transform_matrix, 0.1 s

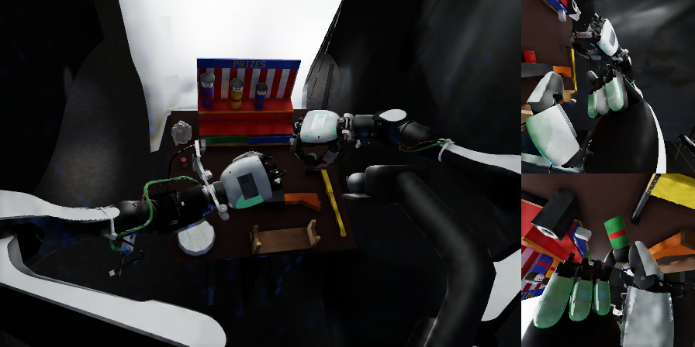R 457 -152 71, -50 36 -79, -58 -82 -1, 26, tips 46 97 68, 47 46 72, 21 76 6, 35 73 -11, 48 72 -25. L 367 13 154, 29 -53 -80, 1 -83 55, 43, tips 31 -105 74, 31 -35 77, 20 -73 13, 36 -71 1, 49 -73 -16. Camera -34 159 800, 52 -20 -83, -16 -98 13
right matrix: 0.646 -0.579 -0.497 0.457 -0.453 -0.815 0.362 -0.152 -0.615 -0.008 -0.789 0.071; gripper: 0.026; thumb: 0.046 0.097 0.068; index: 0.047 0.046 0.072; middle: 0.021 0.076 0.006; ring: 0.035 0.073 -0.011; little: 0.048 0.072 -0.025
left matrix: 0.956 0.012 0.293 0.367 0.172 -0.832 -0.527 0.013 0.238 0.555 -0.797 0.154; gripper: 0.043; thumb: 0.031 -0.105 0.074; index: 0.031 -0.035 0.077; middle: 0.020 -0.073 0.013; ring: 0.036 -0.071 0.001; little: 0.049 -0.073 -0.016

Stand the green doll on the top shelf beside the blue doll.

right matrix: 0.457 -0.602 -0.655 0.440 -0.347 -0.799 0.492 -0.121 -0.819 0.002 -0.574 0.088; gripper: 0.000
left matrix: 0.891 -0.258 0.375 0.363 -0.034 -0.859 -0.510 -0.008 0.453 0.442 -0.774 0.134; gripper: 0.050; thumb: 0.031 -0.104 0.074
